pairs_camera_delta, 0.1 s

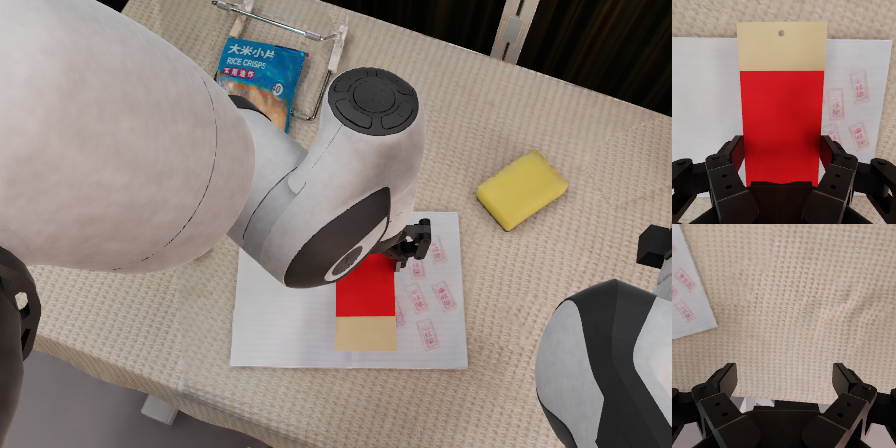R 278 144 661, 0 42 91, 96 25 -12, 85. L 35 44 813, 2 42 91, 100 0 -2, 65. Camera 837, 0 -42 -91

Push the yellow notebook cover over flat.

R: position x=-3 y=-2 z=+0 rotation rx=+0.1 ry=-0.2 rz=-0.1 | L: position x=+38 y=+12 z=+25 rotation rx=-0.2 ry=-0.4 rz=+0.3 grip=-15
